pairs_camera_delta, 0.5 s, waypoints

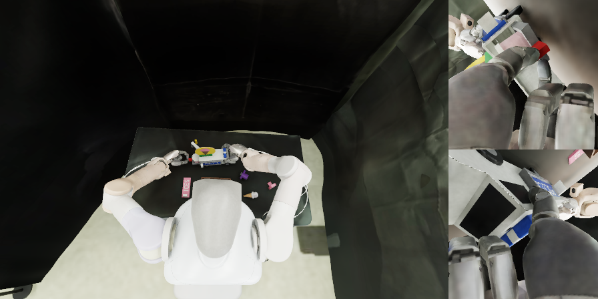R 6 41 1248, -60 39 70, 9 90 -43, 73, tips -57 -57 202, -56 -147 200, -22 -78 98, -3 -80 91, 16 -86 80. L -237 64 1264, 80 27 53, -11 -81 58, 5, tips -38 89 190, -38 101 190, -25 78 97, -3 80 94, 15 86 83. Camera 1219, 2 -44 -90

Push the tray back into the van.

R: position x=+0 y=+0 z=+0 rotation rx=+0.0 ry=-0.1 rz=-0.1 grip=-19 thumb thumb_x=+0 thumb_y=+0 thumb_z=+0 index index_x=+0 index_y=+0 index_z=+0 | L: position x=+50 y=-5 z=+3 rotation rx=+0.2 ry=+0.2 rz=+0.2 grip=+1 ring ring_x=+0 ring_y=+0 ring_z=+0
